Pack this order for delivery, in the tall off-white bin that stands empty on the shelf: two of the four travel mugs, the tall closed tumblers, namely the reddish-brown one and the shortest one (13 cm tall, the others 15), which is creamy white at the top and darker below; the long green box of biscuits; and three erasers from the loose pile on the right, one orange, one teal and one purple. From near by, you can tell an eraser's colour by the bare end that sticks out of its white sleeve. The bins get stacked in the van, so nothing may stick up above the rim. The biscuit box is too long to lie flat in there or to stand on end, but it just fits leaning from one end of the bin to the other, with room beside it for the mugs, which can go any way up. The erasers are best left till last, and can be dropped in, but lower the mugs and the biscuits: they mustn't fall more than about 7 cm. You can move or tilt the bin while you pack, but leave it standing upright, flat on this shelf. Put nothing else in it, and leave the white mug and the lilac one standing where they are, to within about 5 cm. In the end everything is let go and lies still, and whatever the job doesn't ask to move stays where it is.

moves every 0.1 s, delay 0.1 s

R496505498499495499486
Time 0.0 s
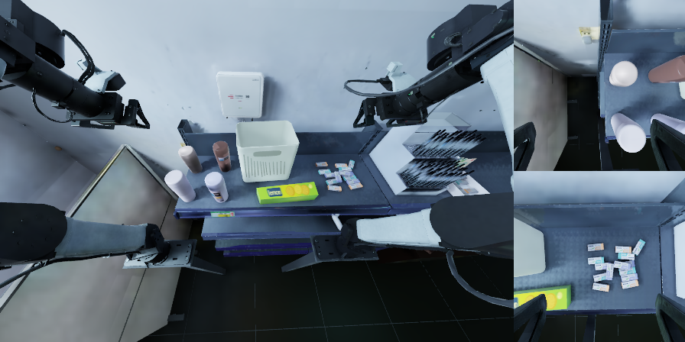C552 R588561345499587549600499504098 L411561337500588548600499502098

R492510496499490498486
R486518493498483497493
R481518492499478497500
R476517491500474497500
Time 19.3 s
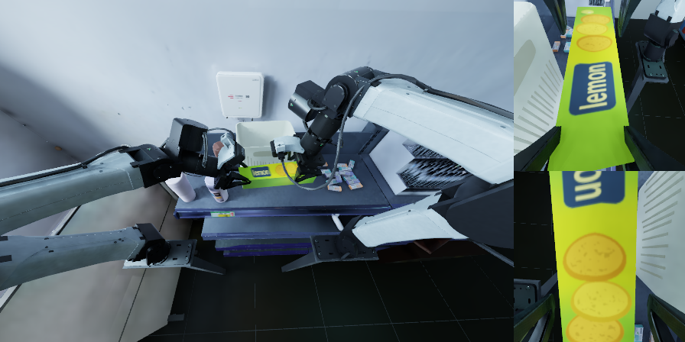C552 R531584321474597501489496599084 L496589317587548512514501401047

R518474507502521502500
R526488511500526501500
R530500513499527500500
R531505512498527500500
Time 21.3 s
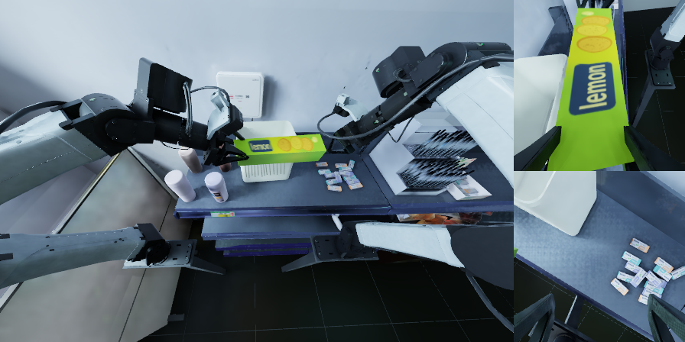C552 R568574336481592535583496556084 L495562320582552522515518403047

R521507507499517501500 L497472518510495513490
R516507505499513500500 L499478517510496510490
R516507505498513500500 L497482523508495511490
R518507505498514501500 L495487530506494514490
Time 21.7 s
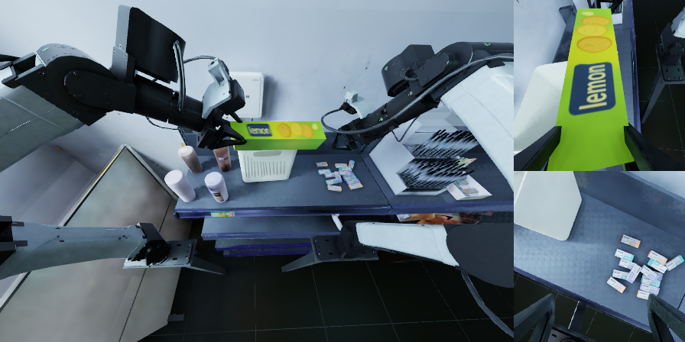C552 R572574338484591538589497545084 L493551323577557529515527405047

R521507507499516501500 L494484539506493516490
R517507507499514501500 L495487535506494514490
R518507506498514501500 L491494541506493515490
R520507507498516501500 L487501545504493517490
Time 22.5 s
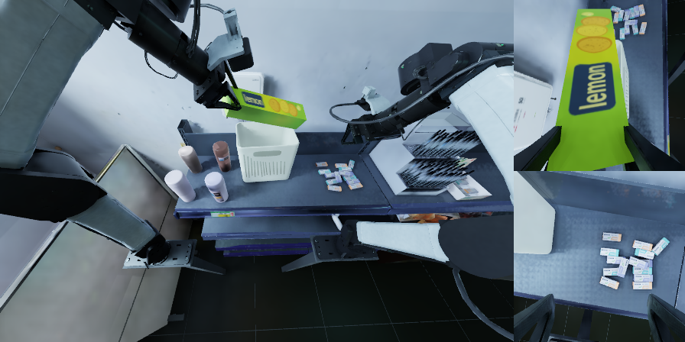C552 R581573341492590543598499520084 L490542341557573538516535408047

R518506509499513501500 L493539522496497518490
R516506508498512501500 L493538521496496516490
R511506506497508500500 L497534517496496514490
R508505505498506499500 L498529512497496512490
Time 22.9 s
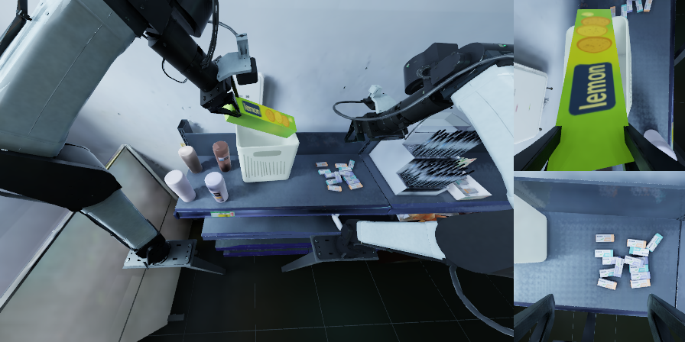C552 R585573342494590544599501511084 L489549345548580536513534407047

R507504505499504499500 L499529510496496511490
R506504505499503499500 L500528509495496510490
R506504504499503499500 L502528506495497510490
R506504504499503499500 L502528505494497510490
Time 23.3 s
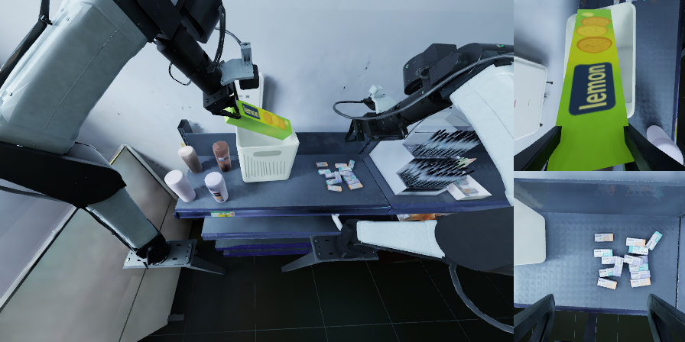C552 R585573343495589544600501510084 L489553347543582536513534407047

R505504503498503499500 L502527505495496509490
R504503502 L502526506495496509490
R502502502 L501522505496496508490
L500521505496496507490
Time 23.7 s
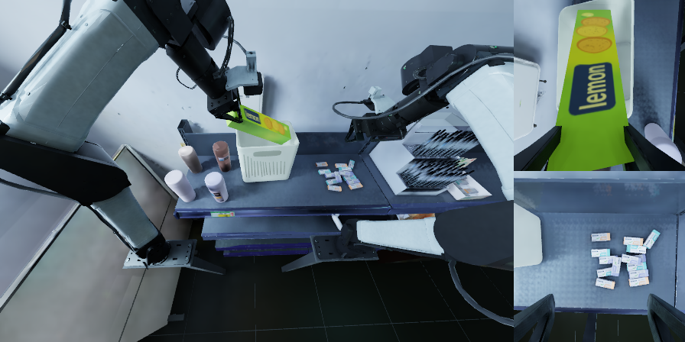C552 R586575343497590543600500507084 L490556347541585534512532406047

L499518505497497507490
L498517504497497506490
L499517504497497506490
L499517504497497506490
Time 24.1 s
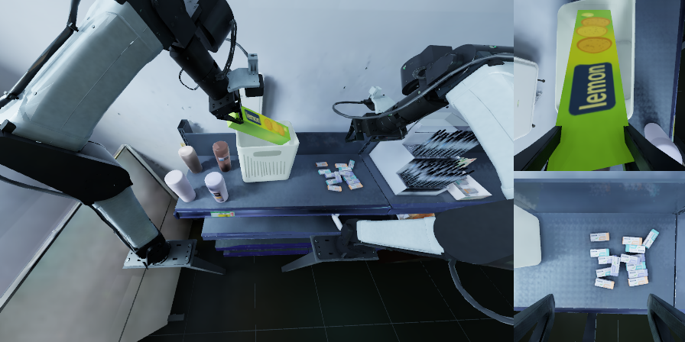C552 R587574343497590543600500507084 L490556348540585535513532406047

L499516503497498506490
L498513502497498504490
L498507501498499503490
L499503500
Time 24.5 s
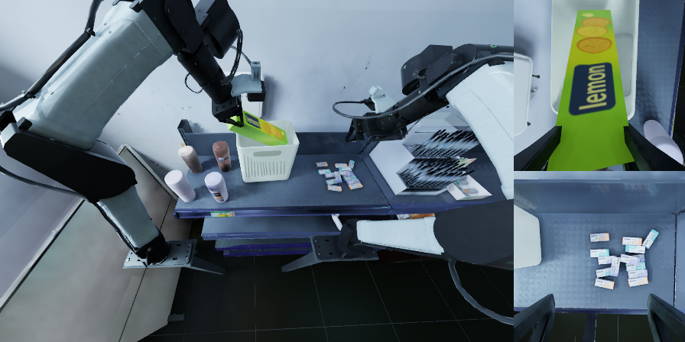C552 R587574344497590543600500507084 L490560349535588533513530406047

hold
hold
L501497500
L501497500
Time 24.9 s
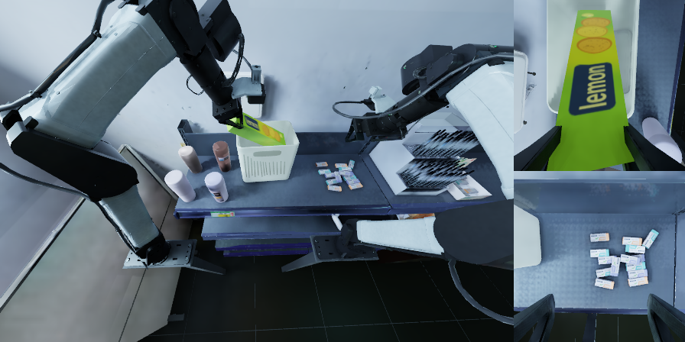C552 R587574344497590543600500507084 L490561349534588532513530405047

L500496500
L500497500
L501497500
L500498499
L500498500
L500498500
L500498499
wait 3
L508511503498500501490
L517523506496499503490
L519527507495499503490
L519537508492498504490
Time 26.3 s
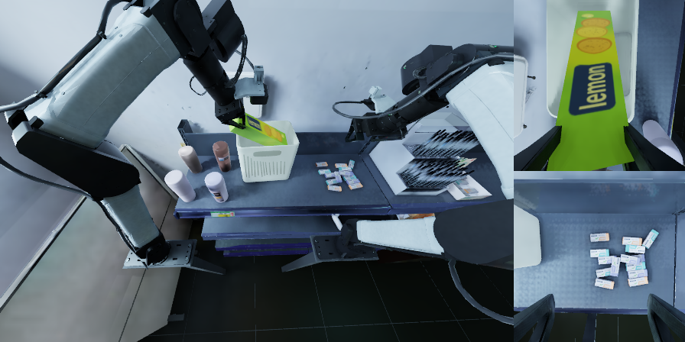C552 R587574344497590543600500507084 L494564349533589530512528405047

L517540509490498504490
L513535506490498504490
L509538507488499503490
L505534508489499502490
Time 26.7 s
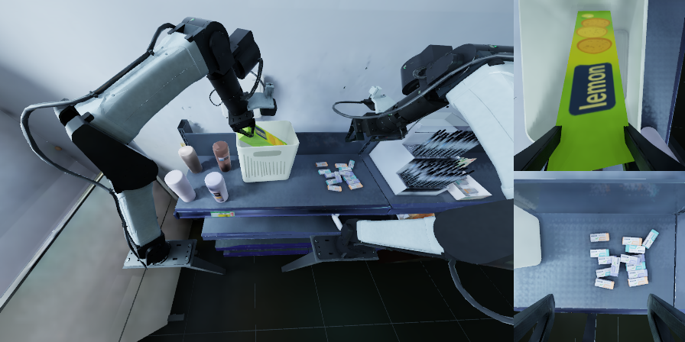C552 R587574344497590543600500507084 L498575352529593523512520403047

L502526507491499500490
L501524506490500500490
L499524506490500499490
L500520505492501499490
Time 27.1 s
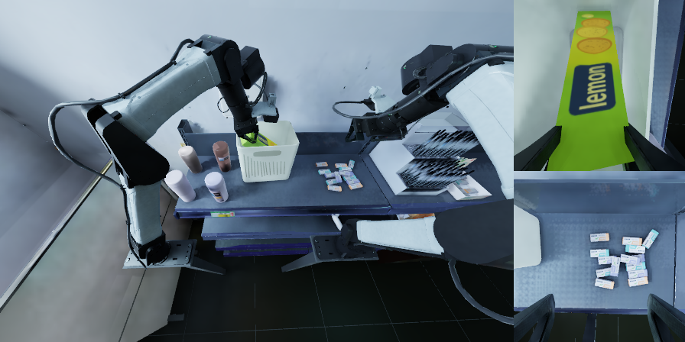C552 R587574344497590543600500507084 L499581354529595515512512401047

L499518502493501499490
L498517500493502500490
L498520499492502500490
L498522499492502501490
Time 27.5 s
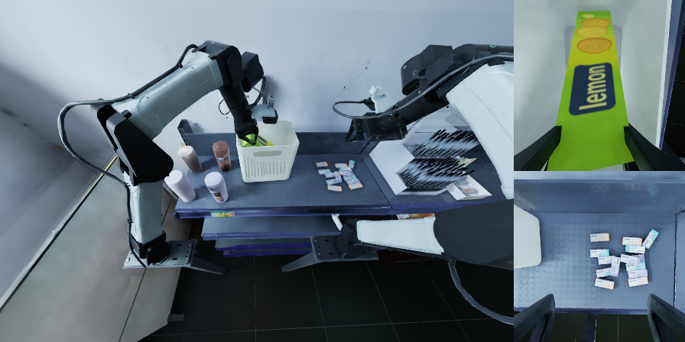C552 R587574344497590543600500507084 L499583354530595512512509401047

L498523498491502501490
L498521498492502501490
L500520496492503501490
L502518494492504501490
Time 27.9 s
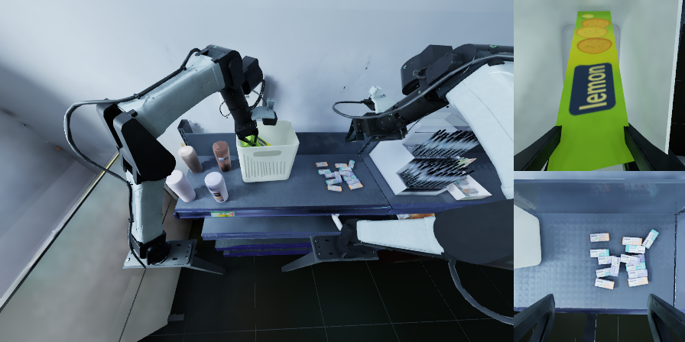C552 R587574344497590543600500507084 L499586355530595509512506401047

L501517494492503501490
L501514495494502500490
L500509497496502500490
L499508497496502500490
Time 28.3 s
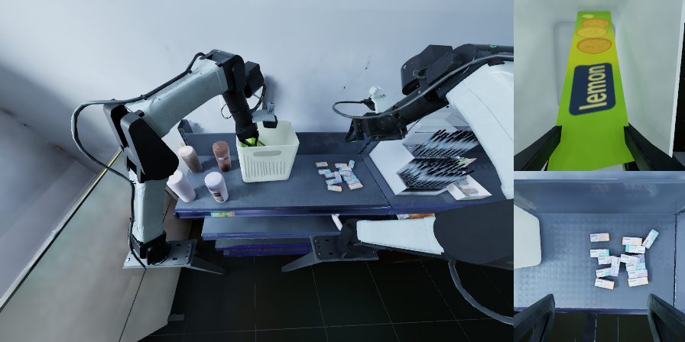C552 R587574344497590543600500507084 L500588354529595505510502401047

L499508498496502500490
L499508498496501500490
L500508498496501500490
L500507498497501500490
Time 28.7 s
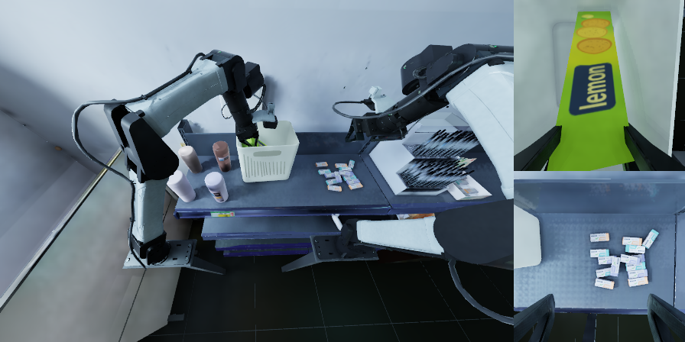C552 R587574344497590543600500507084 L500588354530595504510501400047

L500506498
L499504498
L499502499
hold
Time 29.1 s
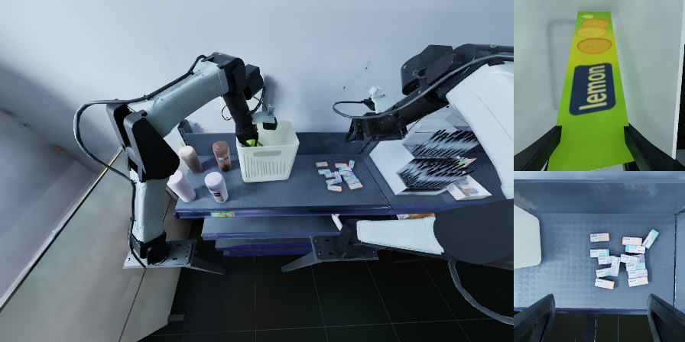C552 R587574344497590543600500507084 L500590353530595502509499400047

hold
hold
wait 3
L500500500500500500514
L500500500500500500509
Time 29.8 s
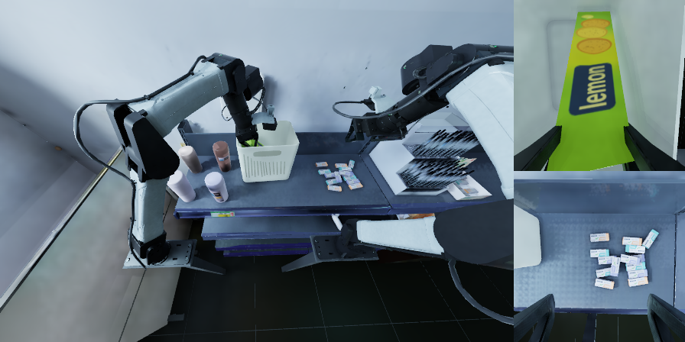C552 R587574344497590543600500507084 L500590353530595501509499400048

L500500501500500500507
L499500502
L498501502
L498501502
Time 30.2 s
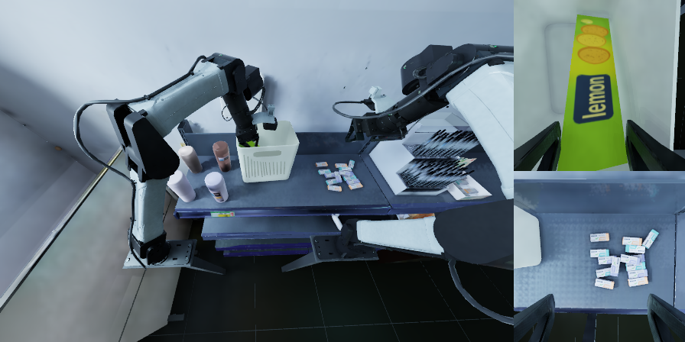C552 R587574344497590543600500507084 L500590352531595500508498400056

L498501502
L496487504503499500500
L494473506506499498500
L488453504510499494500
L482442501513499492500
L475443496514496490500
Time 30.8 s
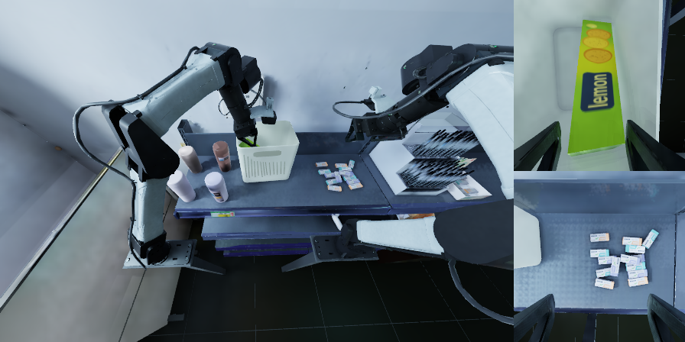C552 R587574344497590543600500507084 L498583353533594504509501400056

L472439494518494486500
L465458493515488488500
L459482493509482492500
L460505495501477496500
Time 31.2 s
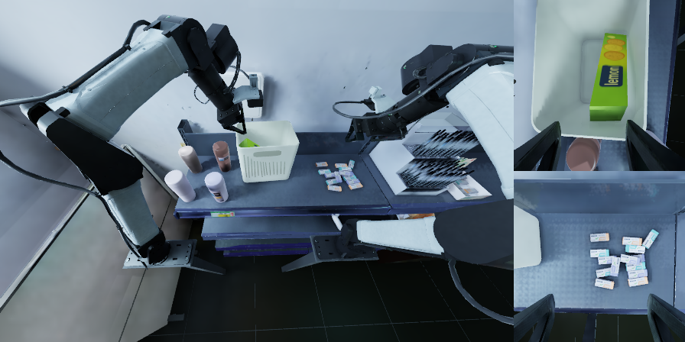C552 R587574344497590543600500507084 L488569353544586525519518404056

L461515497497473497500
L461515498497471497500
L459512498498471496500
L459509498500470495500
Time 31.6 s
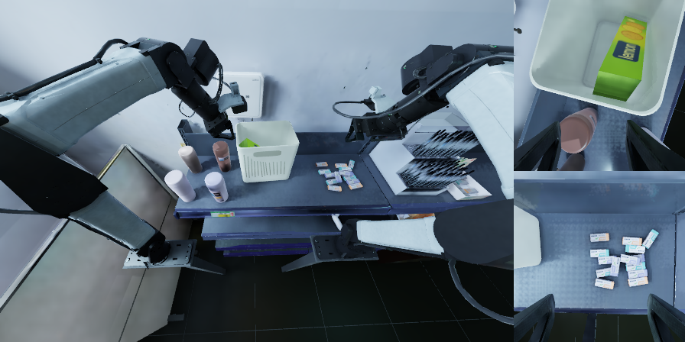C552 R587574344497590543600500507084 L476577353538587532543514411056

L459509497500470495500
L459510496500470495500
L458510497500470495500
L459510498500471495500
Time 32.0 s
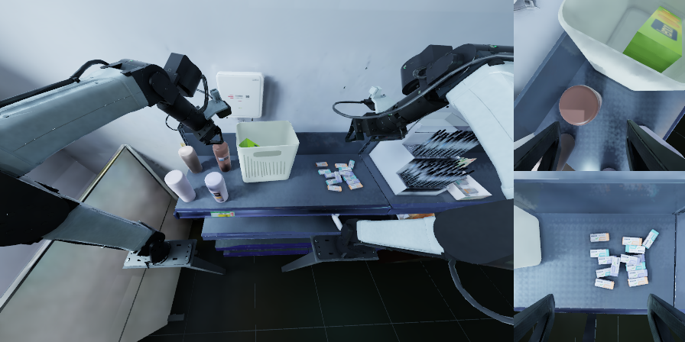C552 R587574344497590543600500507084 L464582352531585542566512426056

L460510498500471495500
L461510497500472495500
L461510496500472495500
L461509497501472495500
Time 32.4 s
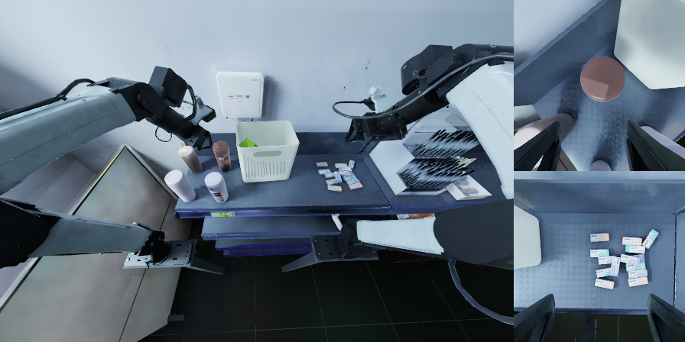C552 R587574344497590543600500507084 L452587351523585547584507446056

L461509497502472495500
L462508496502474495500
L465507495502476496500
L470505496502480497500
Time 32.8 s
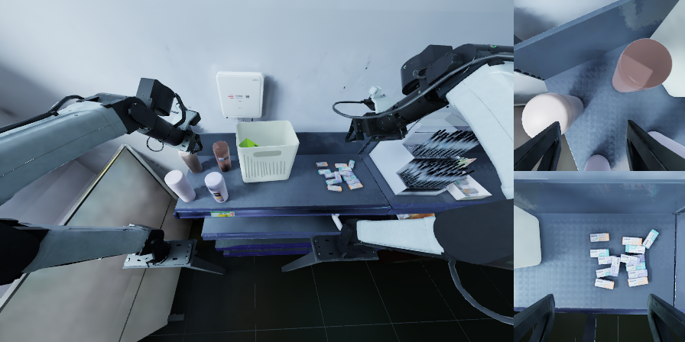C552 R587574344497590543600500507084 L441592350514584552595504468056

L478502497502485498500
L481501498502487499500
L483500498503489499500
L483500497503489499500
